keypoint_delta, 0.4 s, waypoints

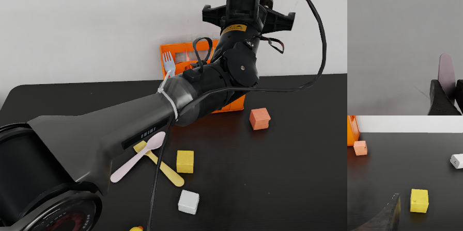R 353 432 157, 10 38 92, 100 -5 -9, 100. L 132 253 494, 36 -3 93, 93 -6 -36, 21. Camera 558, -3 75 66, 100 4 0

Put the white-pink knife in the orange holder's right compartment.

R500500500 L517593503469496516474492504
